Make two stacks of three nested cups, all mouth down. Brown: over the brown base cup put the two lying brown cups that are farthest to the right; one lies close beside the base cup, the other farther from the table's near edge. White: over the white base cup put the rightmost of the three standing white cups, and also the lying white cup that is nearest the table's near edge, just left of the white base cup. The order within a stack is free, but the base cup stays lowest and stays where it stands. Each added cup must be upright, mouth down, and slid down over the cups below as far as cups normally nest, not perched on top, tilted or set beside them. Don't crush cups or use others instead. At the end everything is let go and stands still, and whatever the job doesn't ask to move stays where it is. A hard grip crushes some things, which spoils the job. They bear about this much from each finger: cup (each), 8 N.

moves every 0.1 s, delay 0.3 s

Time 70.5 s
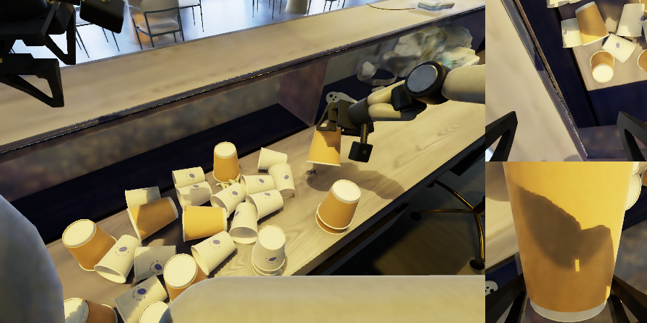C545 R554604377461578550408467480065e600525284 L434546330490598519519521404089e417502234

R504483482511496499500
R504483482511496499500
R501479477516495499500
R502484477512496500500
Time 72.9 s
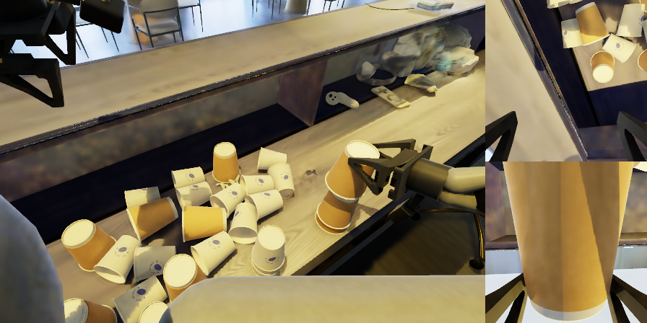C545 R555586336442527577420498441065e612515247 L434546330490598519519521404089e417502234

R503501501
hold
hold
hold
R501504500
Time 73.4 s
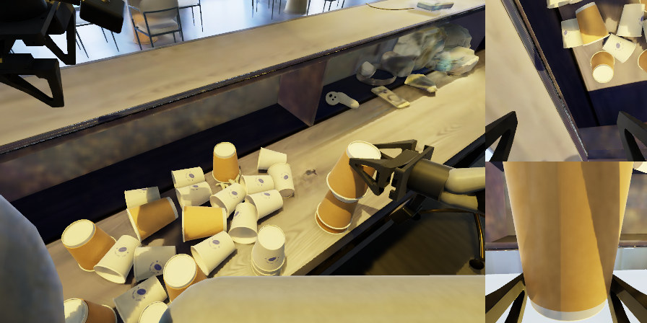C545 R556587336443528577419499441065e612515247 L434546330490598519519521404089e417502234

R503508498501500500500
R502511498
R498512498
R497510499
R498510499
R499514499
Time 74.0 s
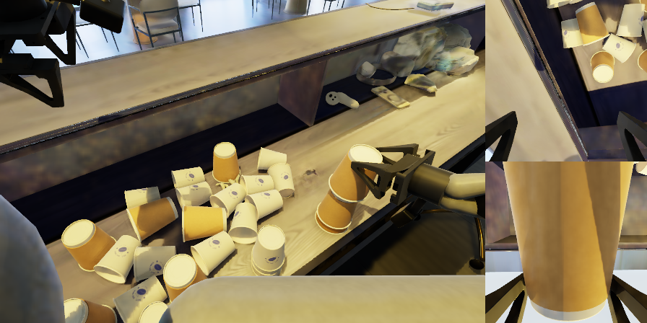C545 R558589336444527578419500442065e612516248 L434546330490598519519521404089e417502234

R498517498
R498521498
R498523498
R497515499
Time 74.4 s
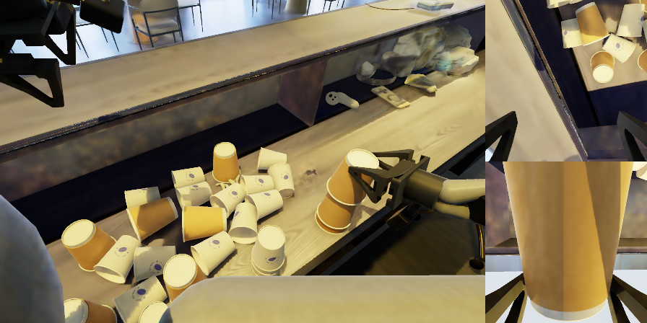C545 R558593337444527578419500442065e612519252 L434546330490598519519521404089e417502234

R497512499
R498513499
R498515499e497507515
R497508500e497503512
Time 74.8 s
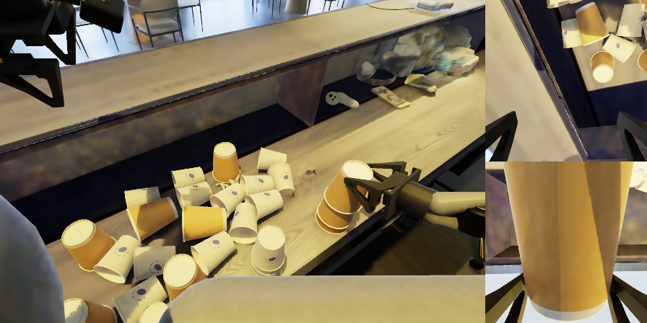C545 R558600336444527578419500442065e613522257 L434546330490598519519521404089e417502234

R497504502
R499501505
R499505503
R499506502
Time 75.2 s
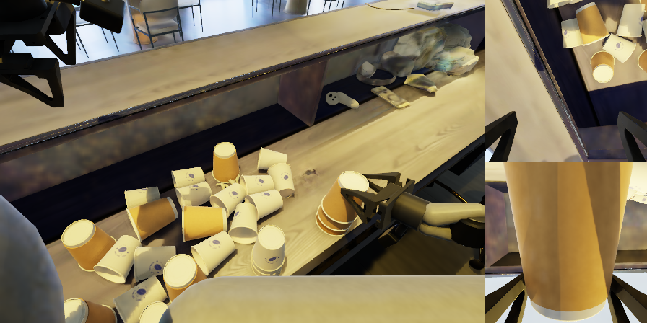C545 R557606334443528577420499440065e612525261 L434546330490598519519521404089e417502234

R499506502
R499505502
R498503502
R498500502
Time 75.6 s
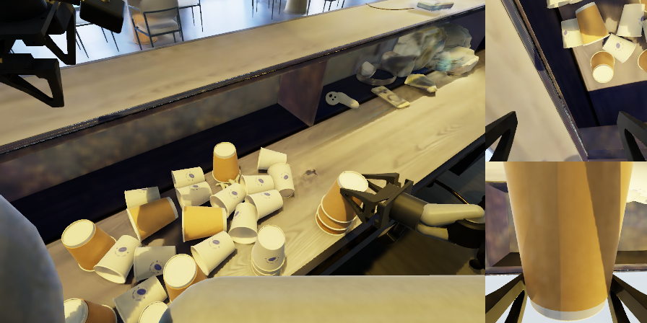C545 R558608335443528577419499441065e612526262 L434546330490598519519521404089e417502234

R498498502
R499498502
R499498502
R499498502
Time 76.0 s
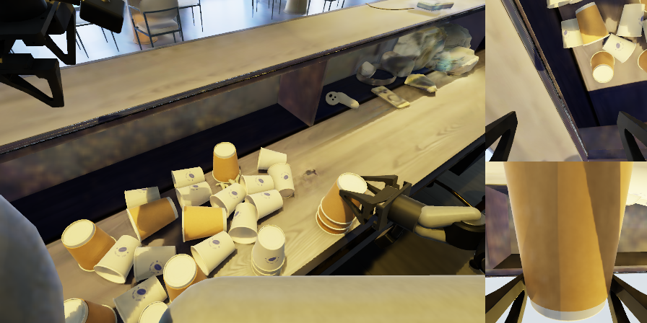C545 R558610335444528578419499441065e612527263 L434546330490598519519521404089e417502234

R499499501
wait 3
R499500500500500500514
R499500500500500500512
R499500500500500500506
hold
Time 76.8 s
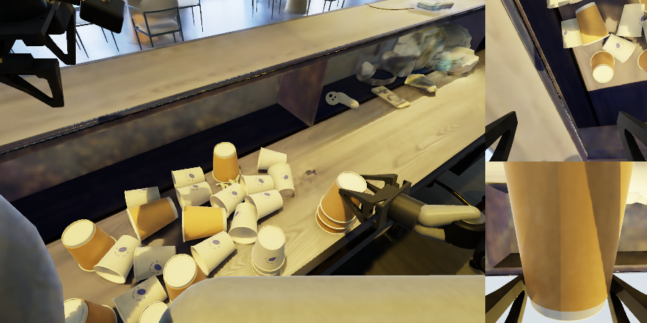C545 R557609336443527578419499441067e612527263 L434546330490598519519521404089e417502234

hold
hold
R501489504500500501512
R503478507500501502512
R506465514500504504507
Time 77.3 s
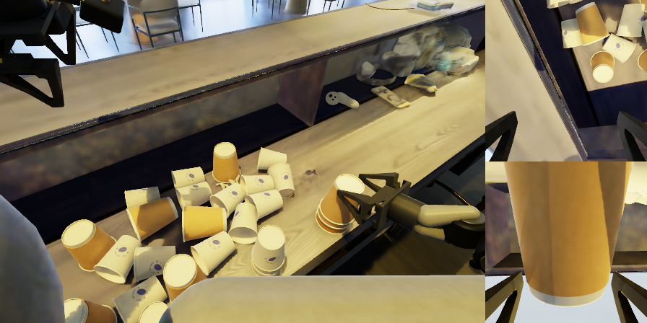C545 R557609336443527578419499441076e612527263 L434546330490598519519521404089e417502234

R507459518500507507500
R507458518500509510500
R508460517500511512500
R508467515500511512500
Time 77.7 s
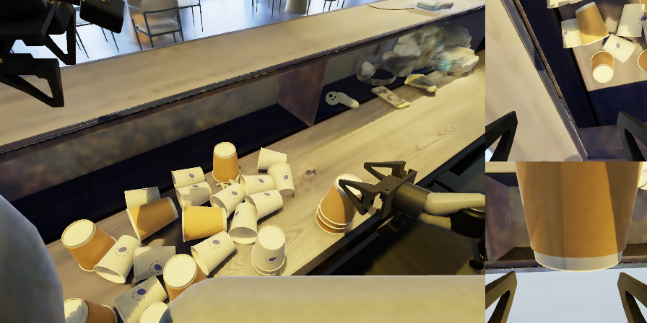C545 R558600339445525579417496444087e612523260 L434546330490598519519521404089e417502234

R506473513500509512500
R503486506500505507500
R500495501
hold
